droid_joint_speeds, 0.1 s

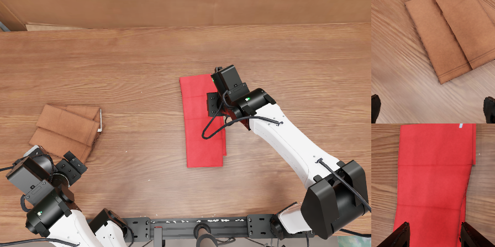R joints 28 95 73 -42 2 23, 365 -64 147, 43 18 -88, 13 -98 -14, 41. L joints 44 42 38 -50 5 0, 165 389 163, 48 35 -81, 66 -75 6, 90. Camera 35 36 906, 33 0 -94, -2 -100 0

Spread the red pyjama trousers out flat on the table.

[0.19, 1.38, 1.62, -1.04, -0.02, 0.25, 0.55, 0.67, 1.10, 0.84, -0.62, -0.18, -0.08, 0.00]
